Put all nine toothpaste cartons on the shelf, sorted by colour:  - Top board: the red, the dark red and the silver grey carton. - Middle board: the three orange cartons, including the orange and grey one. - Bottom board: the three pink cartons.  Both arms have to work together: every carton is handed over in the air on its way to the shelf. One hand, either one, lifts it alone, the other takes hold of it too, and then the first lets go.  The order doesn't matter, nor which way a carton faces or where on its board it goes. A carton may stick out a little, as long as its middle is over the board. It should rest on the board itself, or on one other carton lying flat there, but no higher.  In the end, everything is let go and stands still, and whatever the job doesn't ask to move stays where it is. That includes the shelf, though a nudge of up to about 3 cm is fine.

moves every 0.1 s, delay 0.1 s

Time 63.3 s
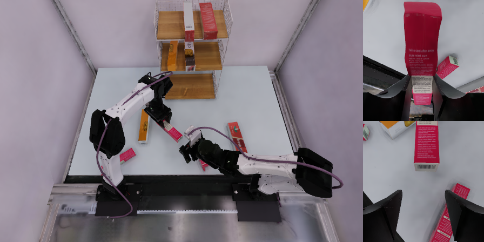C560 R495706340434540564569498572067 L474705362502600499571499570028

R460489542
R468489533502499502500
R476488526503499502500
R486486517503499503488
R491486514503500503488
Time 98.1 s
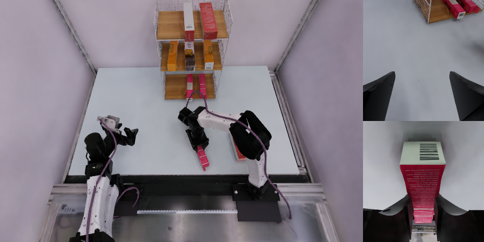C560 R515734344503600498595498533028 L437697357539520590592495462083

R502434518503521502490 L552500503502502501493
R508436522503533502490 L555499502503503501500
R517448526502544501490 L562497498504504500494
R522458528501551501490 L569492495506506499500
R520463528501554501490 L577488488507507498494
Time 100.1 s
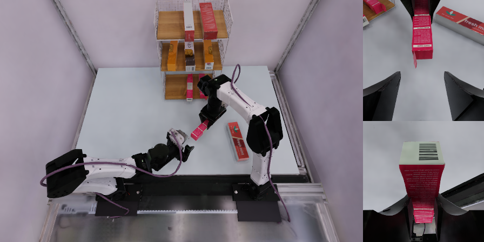C560 R524707364502600498572497431028 L501702341569524568570503429067

hold
R499502501
R499502501
R499502501
R499502501
R499502501
R499502501
R499502500
R499502500
R499502500
R499502500 L507501506501500500500
R499502500 L514501512
R499502500 L530500528501500499500
R499502500 L541497542502500498500
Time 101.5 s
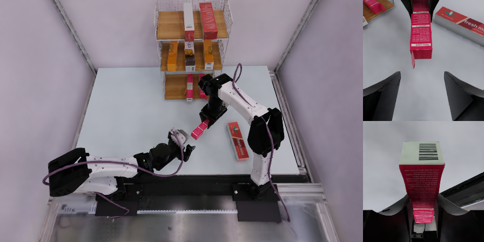C560 R524706364501600499572498431029 L504703342569525568570503429067

R500502500 L539494543503500497500
L532492536503501496500
L519491520504502497488
L511492513503502498488
L503495508503501499460
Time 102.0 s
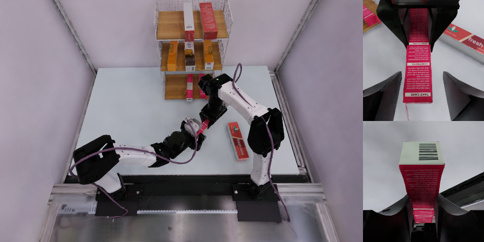C560 R524706364501600499572498431029 L516703354568524569571501429060

L499498506502501500460
L498500505502500500460
R498502500 L499500503502501500470
R499502500 L498500502502501500473
R499501500 L497500503502501500473
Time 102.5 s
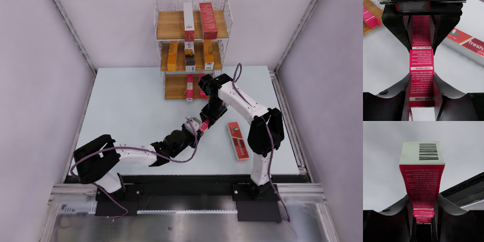C560 R524706364502600499573498432028 L516702355568523569571501430028

R499501499500501500540 L497500503502501500473
R499500500500501500540 L497500503
R499499499500501500537 L497500502
R500498499500501500505 L497500503
R501491501502500501500 L497500502
R503484503504500501500 L498499502
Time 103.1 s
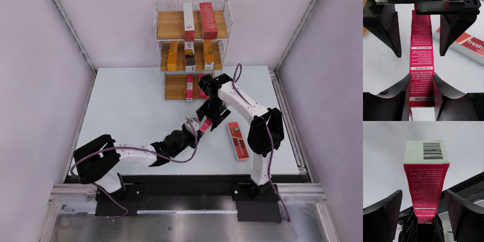C560 R524706364501600498573498431067 L516702355569523568570501429028

R507465508508500504500 L498498502
R511449512513500506500 L499497502
R519445510514496507500 L493499506501494499490
R526447504514491506500 L488501509501490500490
R534470493508482504500 L475504518500480500490
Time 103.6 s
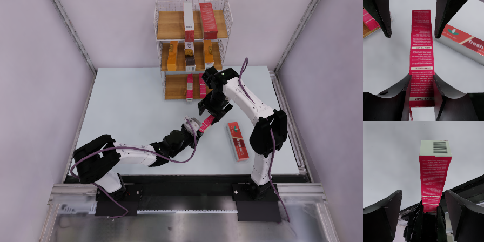C560 R525696369496600507572508431067 L516702355569522569570502429028

R538492487504474501500 L463506525500470500490
R547519480499464497509 L450509534499460500490
R554537476497456495509 L441512539498454499490
R557544477497450494511 L439518549498452499490
R559544480500448495505 L439522557497452500490
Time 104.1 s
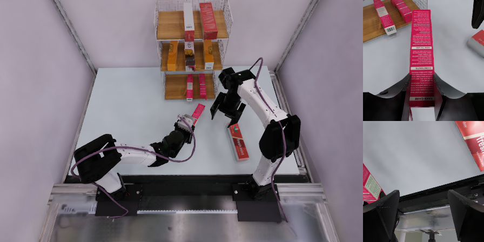C560 R541700363495600502589505455076 L503704364542521588590504456028

R553538484502450495507 L452519558497461499490
R549534487504453496500 L467511555499471498490
R539523494506462496500 L482506547500481497490
R531516498507471496500 L492507543500488498490
R520505502507481497500 L498507543500493498490
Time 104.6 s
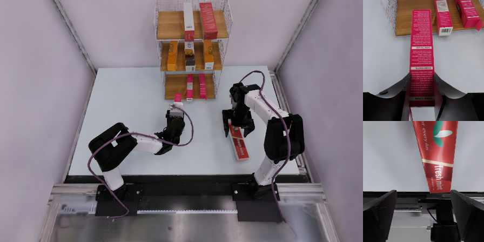C560 R558717355499600493600502503083 L487712384505524597600505494028

R513500503507488498500 L502506545500496498490
R509496502506493498500 L504506552
R508496500505496498500 L507507558
R508495498504498498500 L507510564
R507496497503498498500 L507512568
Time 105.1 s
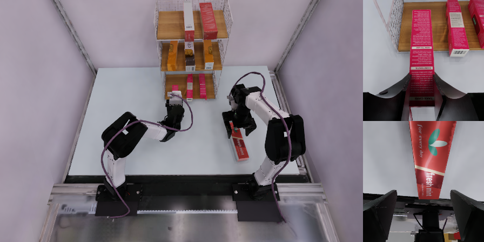C560 R561718356499600497599501515083 L485716404499524597600503500028

R506496498502499498500 L507514564
R504497499 L507516560
R502500499 L507521543
R501501499 L507525531498502501490
L506525517497502502490
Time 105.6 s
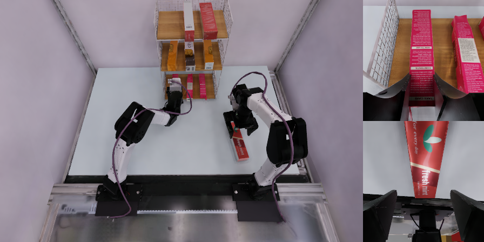C560 R562717356501600500599499516083 L484722427499522598600502501029

L505520511
L505511509
L505505509
L505503505500500500523
L505502502499500500523
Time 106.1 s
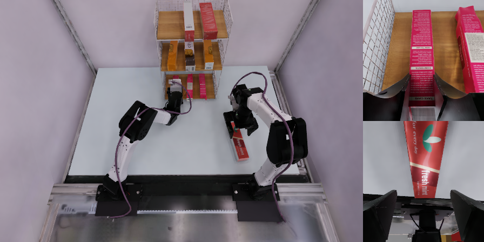C560 R562717356501600500599499516083 L485727430500523597600503499029

L504502501499500500522
L503503500
L503504500
L503505500
L502505500
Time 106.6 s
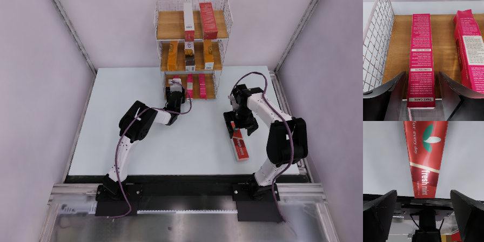C560 R562717356501600500599499516083 L485727431501522598600502499051

L502506500
L502506500
L501506500
L500506500
L499508499
L500507499
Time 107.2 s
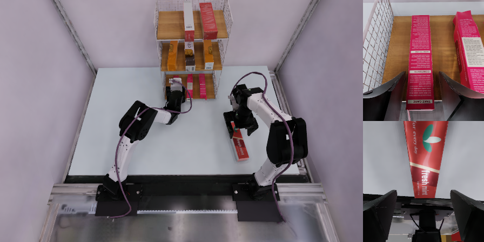C560 R562717356501600500599499516083 L485726431500522597600502499051

L500504499
hold
L500498501
L500497501
L500497501
L500498500
hold
L500498500
L500498500
L500498500
L500498500
R501507501 L499493494
R501514502 L499488488
